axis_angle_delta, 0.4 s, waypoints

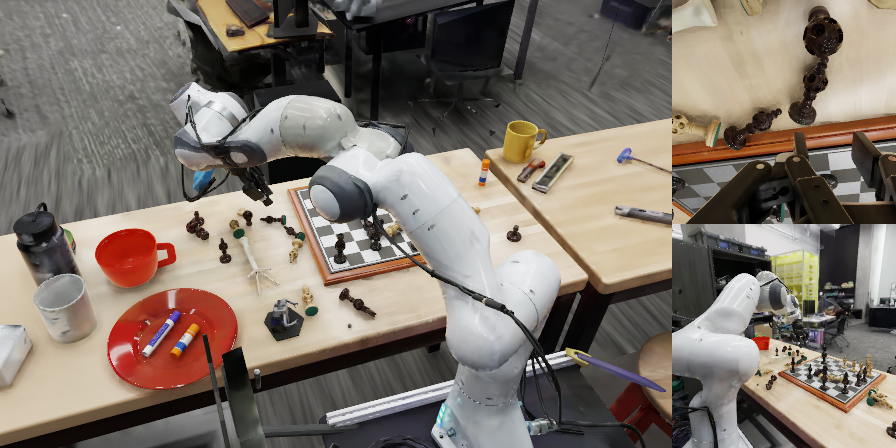R 640 266 83, -10 -47 -88, 98 -21 0, 38. Camera -514 458 965, 73 -24 -64, -31 -95 0

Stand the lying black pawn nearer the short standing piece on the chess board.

position: -0.3 -0.2 -5.9; rotation: -0.86 0.10 0.49 4.4; gripper: 3.8
